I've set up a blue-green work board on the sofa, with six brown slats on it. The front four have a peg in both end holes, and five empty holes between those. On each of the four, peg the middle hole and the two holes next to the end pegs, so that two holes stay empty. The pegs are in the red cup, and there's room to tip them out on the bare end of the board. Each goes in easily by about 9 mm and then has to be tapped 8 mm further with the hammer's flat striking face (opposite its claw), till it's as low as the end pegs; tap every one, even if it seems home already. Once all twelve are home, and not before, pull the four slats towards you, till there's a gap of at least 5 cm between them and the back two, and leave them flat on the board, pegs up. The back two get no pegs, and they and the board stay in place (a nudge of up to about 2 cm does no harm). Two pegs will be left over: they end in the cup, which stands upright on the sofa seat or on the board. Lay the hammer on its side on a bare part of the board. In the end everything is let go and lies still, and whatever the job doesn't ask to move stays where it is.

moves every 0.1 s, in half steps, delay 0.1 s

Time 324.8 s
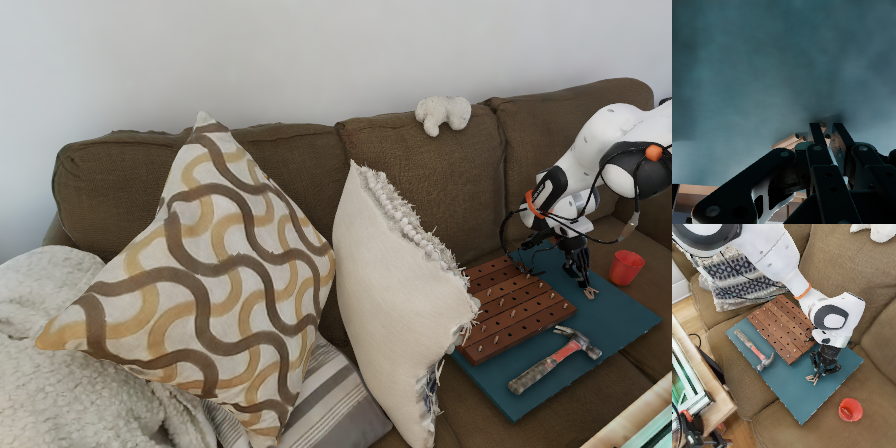C537 R692709466541581458571500570013e643572410

R496504501
R496504501
R496504501
R496504501
R496504501
R496504501
R496504501
R496504501
R496504501
R496504501
R498504500502500502487
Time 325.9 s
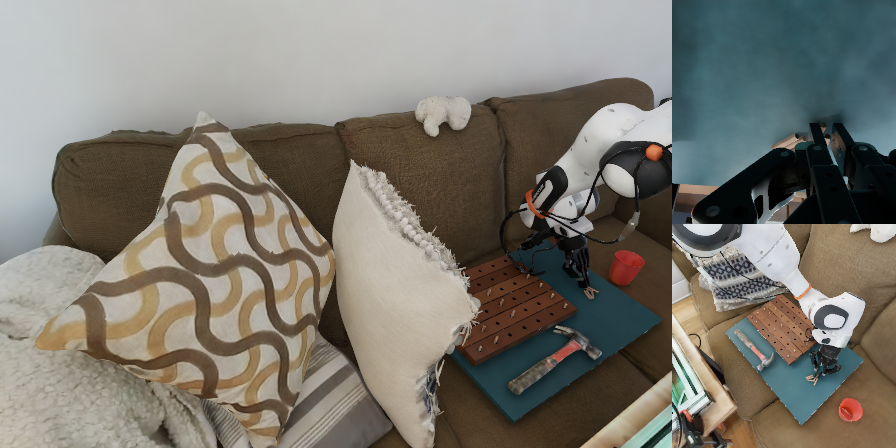C537 R692709466541581458571500570012e644572410

R500504502502500502487
R498506502503500504490
R498504500
R498504500
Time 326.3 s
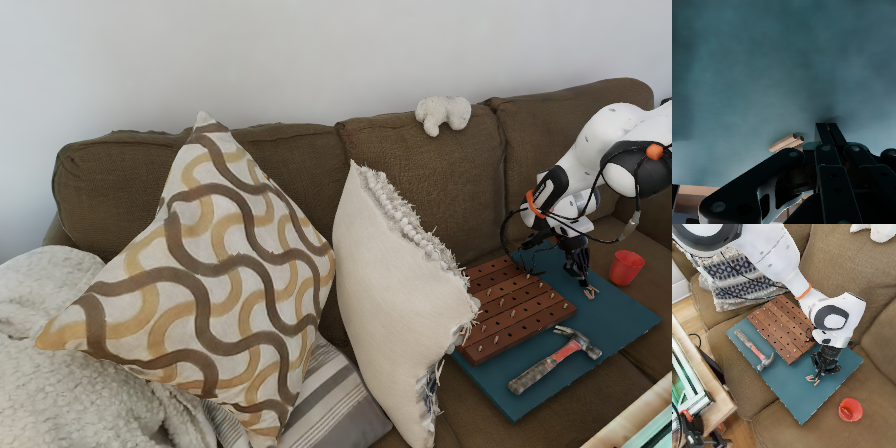C537 R693709466541581458571500570004e644572410

R498504500
R498504500
R498504500
R498504500
R498504500
R498504500
R498504500
R496504501
R496504501
R498504500
R496504501
R496504501
R496482499
R493458497503496504496
R479438488503490516496
R464418470503482526496
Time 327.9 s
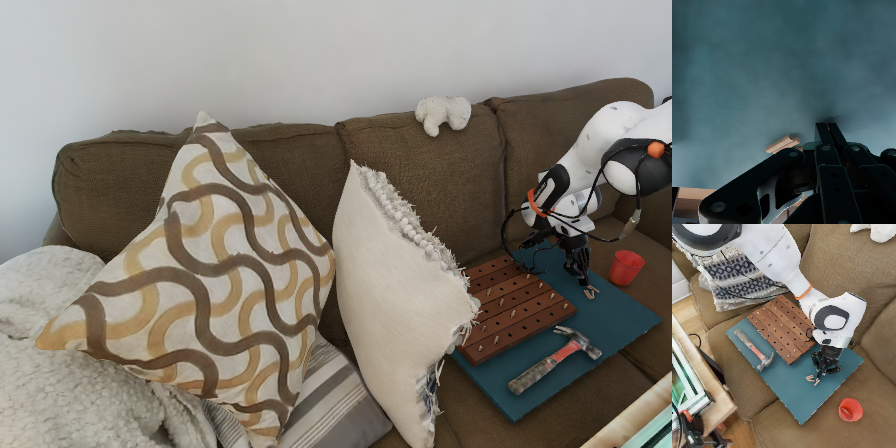C537 R692707468539584462570500572004e644566410

R446404451503478536496
R433396435502474542496
R427400422501474547496
R425408414501474549496
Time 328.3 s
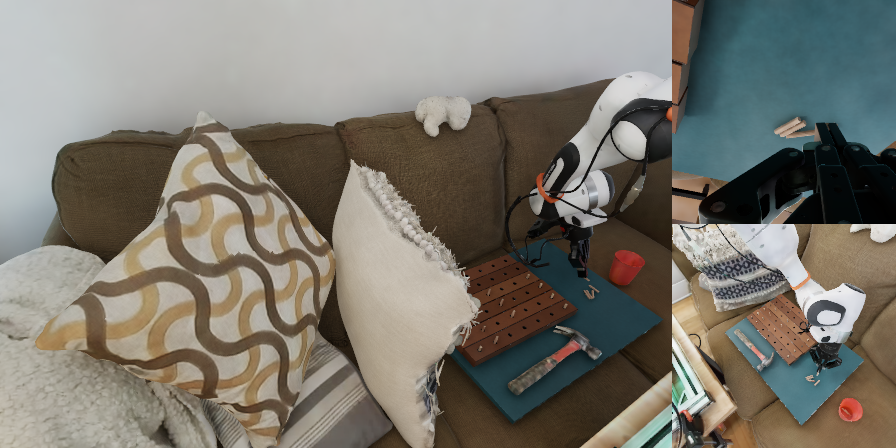C537 R685698465528591469558510581004e644550410

R427424414501474551496
R431438415504474552496
R436452416504474552496
R440464418505474550496
